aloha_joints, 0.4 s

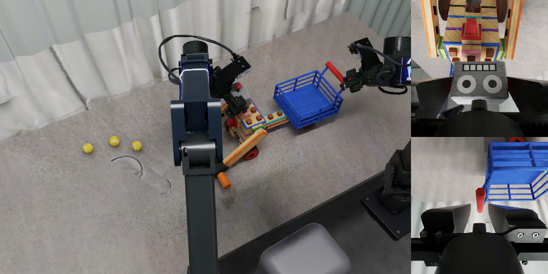R joints -34 87 38 2 -20 -21, 335 -415 193, 70 -7 -71, 10 99 1, 30. L joints -27 136 116 -46 37 58, 428 -89 203, -4 -68 -73, 100 -6 0, 76. Camera -169 354 1037, 51 -29 -81, -51 -86 -1
[-0.472, 2.380, 2.022, -0.801, 0.654, 1.014, 0.90, -0.596, 1.515, 0.658, 0.029, -0.347, -0.360, 0.36]

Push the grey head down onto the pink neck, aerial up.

[-0.494, 2.380, 2.010, -0.785, 0.684, 1.026, 0.42, -0.596, 1.515, 0.658, 0.029, -0.347, -0.360, 0.36]
